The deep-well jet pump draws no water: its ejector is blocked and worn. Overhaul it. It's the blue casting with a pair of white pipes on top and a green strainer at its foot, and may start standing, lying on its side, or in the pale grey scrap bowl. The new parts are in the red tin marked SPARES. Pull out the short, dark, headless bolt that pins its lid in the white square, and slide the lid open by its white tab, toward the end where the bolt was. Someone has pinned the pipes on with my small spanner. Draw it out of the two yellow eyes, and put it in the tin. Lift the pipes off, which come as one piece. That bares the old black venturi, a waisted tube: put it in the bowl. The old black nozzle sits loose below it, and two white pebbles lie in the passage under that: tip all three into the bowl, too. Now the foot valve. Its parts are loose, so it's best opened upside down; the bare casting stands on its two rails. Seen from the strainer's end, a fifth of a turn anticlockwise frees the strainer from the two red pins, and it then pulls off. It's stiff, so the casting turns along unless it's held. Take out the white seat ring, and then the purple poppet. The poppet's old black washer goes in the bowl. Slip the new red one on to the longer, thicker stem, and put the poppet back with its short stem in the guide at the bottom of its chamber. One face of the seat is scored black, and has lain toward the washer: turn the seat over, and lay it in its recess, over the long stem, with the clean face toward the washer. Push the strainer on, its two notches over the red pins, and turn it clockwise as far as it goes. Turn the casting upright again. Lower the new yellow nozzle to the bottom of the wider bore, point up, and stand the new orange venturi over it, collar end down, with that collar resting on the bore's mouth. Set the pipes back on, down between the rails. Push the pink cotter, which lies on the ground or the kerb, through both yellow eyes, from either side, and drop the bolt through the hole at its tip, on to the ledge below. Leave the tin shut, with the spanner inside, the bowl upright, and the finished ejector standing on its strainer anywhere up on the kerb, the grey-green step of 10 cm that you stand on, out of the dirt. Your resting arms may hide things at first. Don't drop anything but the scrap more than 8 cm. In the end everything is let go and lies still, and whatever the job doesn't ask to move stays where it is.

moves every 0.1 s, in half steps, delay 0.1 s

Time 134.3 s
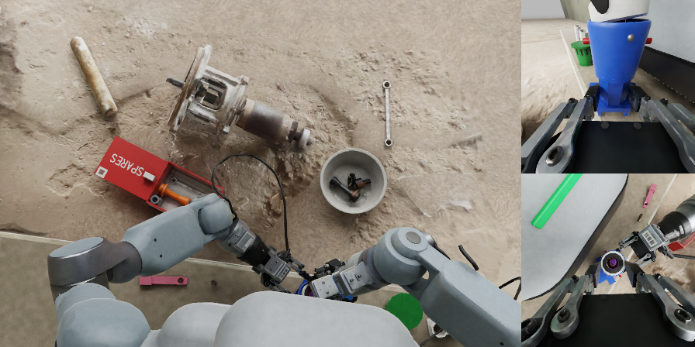C579 R534825248458589481459499591045e633736206 L538848247576535444441501420044e431756251

R498504498509500479490
R498502498506500487490
hold
hold
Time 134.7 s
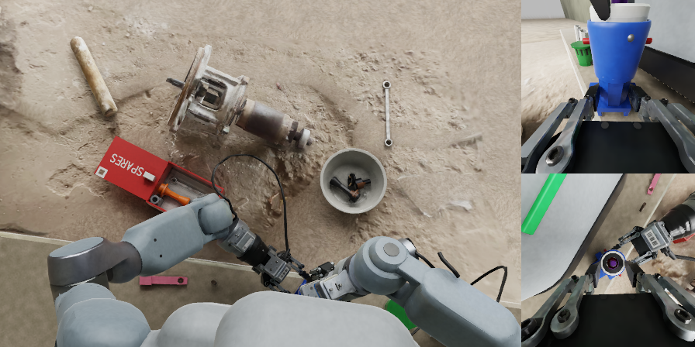C579 R534826248468594486459499591045e630739208 L538848247576535444441501420044e431756251

hold
hold
R500500498500500500514
R500500500500500500514
R500500500500500500512
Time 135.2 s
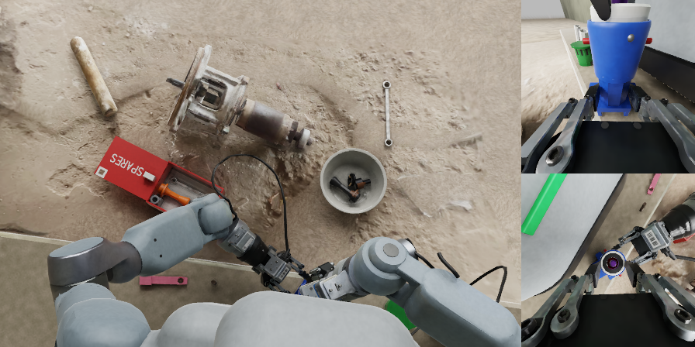C579 R534826248468594486459499591049e630739208 L538848247576535444441501420044e431756251

hold
hold
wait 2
R509474505
R517448508
